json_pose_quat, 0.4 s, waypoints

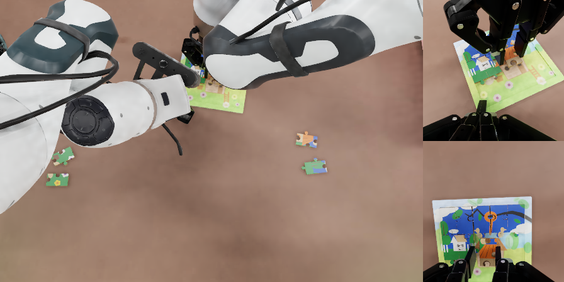R 437 -30 29, -2 4 -100, -15 -99 -3, 30. L 384 48 20, 49 -26 -83, -53 -85 -4, 0. Camera -4 -24 866, 33 0 -94, 3 -100 1
{"right": {"position": [0.437, -0.030, 0.029], "rotation": [0.017, -0.997, 0.077, 0.009], "gripper": 0.030}, "left": {"position": [0.384, 0.048, 0.020], "rotation": [0.061, 0.918, -0.267, 0.286], "gripper": 0.000}}

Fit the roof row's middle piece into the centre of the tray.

{"right": {"position": [0.439, -0.025, 0.028], "rotation": [0.029, -0.997, 0.063, 0.016], "gripper": 0.021}}
